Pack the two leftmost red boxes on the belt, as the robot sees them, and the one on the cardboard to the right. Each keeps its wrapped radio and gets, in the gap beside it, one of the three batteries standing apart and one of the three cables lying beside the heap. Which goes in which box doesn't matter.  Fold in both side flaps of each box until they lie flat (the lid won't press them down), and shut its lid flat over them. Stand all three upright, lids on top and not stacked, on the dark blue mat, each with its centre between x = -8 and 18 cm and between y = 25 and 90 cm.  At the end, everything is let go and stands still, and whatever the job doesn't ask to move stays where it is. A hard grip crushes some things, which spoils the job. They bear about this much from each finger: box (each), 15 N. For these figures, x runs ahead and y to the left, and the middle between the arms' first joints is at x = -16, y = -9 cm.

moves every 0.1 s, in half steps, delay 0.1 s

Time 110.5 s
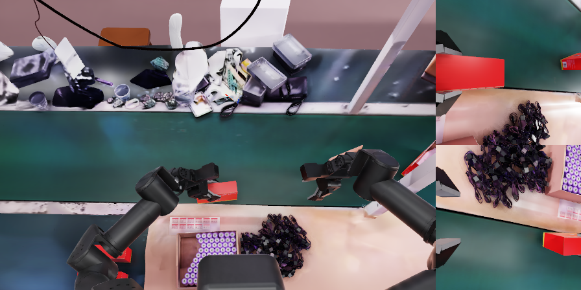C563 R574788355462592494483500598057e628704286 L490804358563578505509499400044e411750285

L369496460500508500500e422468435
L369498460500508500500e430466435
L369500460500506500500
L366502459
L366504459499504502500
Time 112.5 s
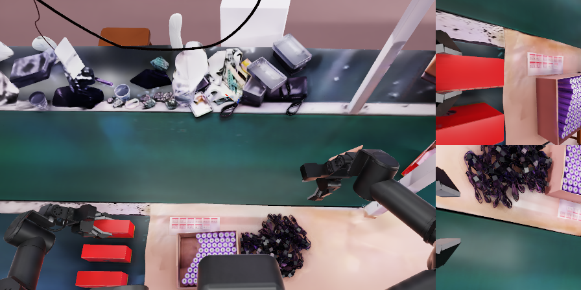C563 R574788355462592494483500598057e628704286 L403810329563577498497499400044e384730259

L500504502
L500504502
L500504502
L500504502
L500504502
L500504502
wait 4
L500504502500500500514
L500504502500500500514
L500500502500500500510
hold
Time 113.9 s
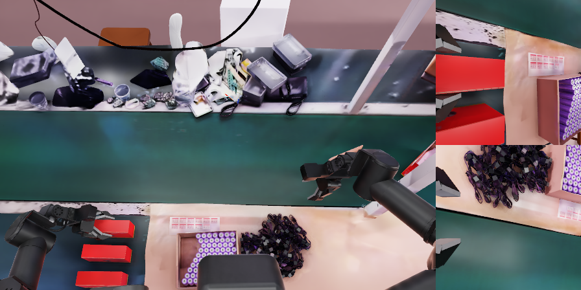C563 R574788355462592494483500598057e628704286 L403811329563577498498500400057e384730259

hold
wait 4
L500478500
L500458500
L493438496
L487428491
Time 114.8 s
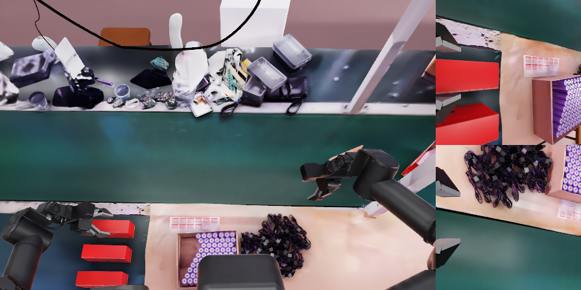C563 R575788355462592494483500598057e628704286 L403802330564577499498500400058e381723259

L462434487
L443444479
L433454477
L431458478
L446472482
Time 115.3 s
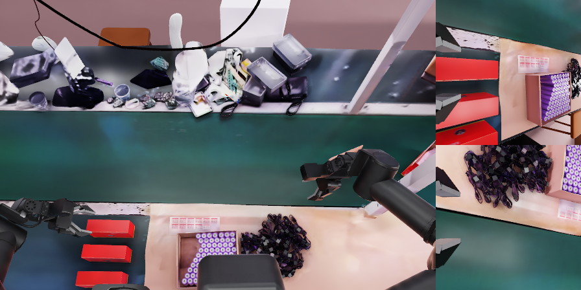C563 R575788355462592494483500598057e628704286 L390786326564577499497501400058e377707260

L462484487
L484494492
L493500496
L497504497
L498504499
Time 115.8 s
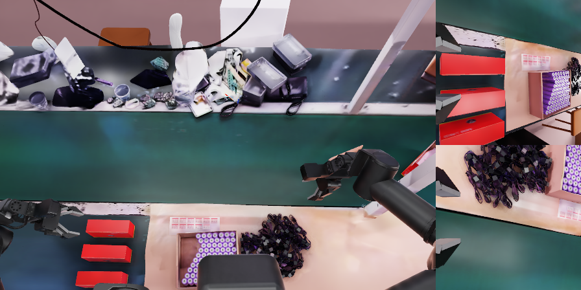C563 R575788355462592494483500598057e628704286 L386784325563578498497500400058e377704261

hold
Le499490504
Le499490504
Le499490504
Le499490504
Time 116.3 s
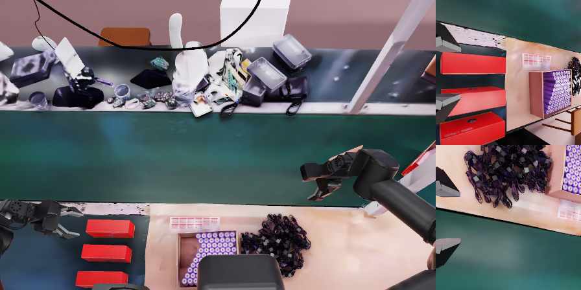C563 R575788355462592494483500598057e628704286 L385784325563578498498500400058e377704261

Le499490504
Le499490504
Le499490504
Le499490504
Le499490504
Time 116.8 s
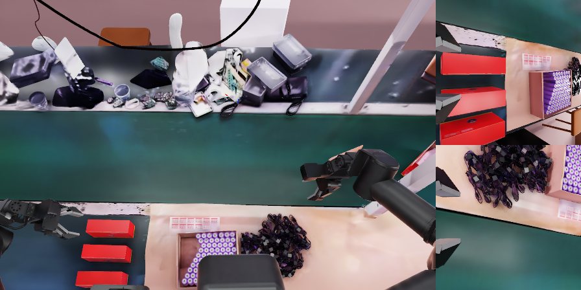C563 R575788355462592494483500598057e628704286 L385784325563578498497500400058e377704261

Le499490504
Le499490504
Le499490504
Le499490504
Le499490504
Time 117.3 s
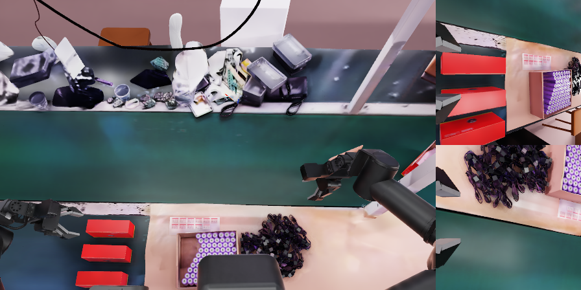C563 R575788355462592494483500598057e628704286 L385784325563578498497500400058e377704261

Le499490504
Le499490504
Le499490504
Le499490504
Le499490504
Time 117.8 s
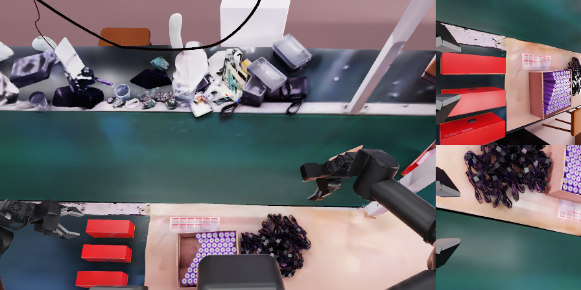C563 R575788355462592494483500598057e628704286 L385784325563578498497500400058e377704261

Le499490504
Le499490504
Le499490504
Le499490504
Le499490504
